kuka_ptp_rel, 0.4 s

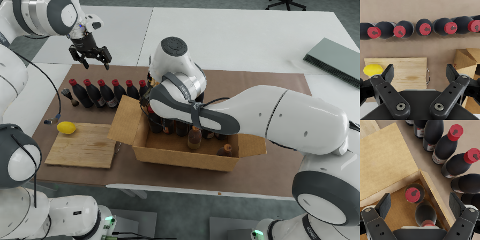R joints 32 14 19 -94 -3 132 -7, 468 161 264, 21 35 -91, 86 -52 0, 88. L joints 7 -1 -12 -94 0 93 0, 557 398 333, -1 0 -100, -2 -100 0, 87. Camera -7 -3 871, 52 5 -85, 7 -100 -1

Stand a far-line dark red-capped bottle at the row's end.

R: PTP_REL {A1 0.21, A2 0.96, A3 -0.03, A4 -2.60, A5 0.13, A6 3.81, A7 -0.23}
R: GRIP(87.3)
L: GRIP(87.6)
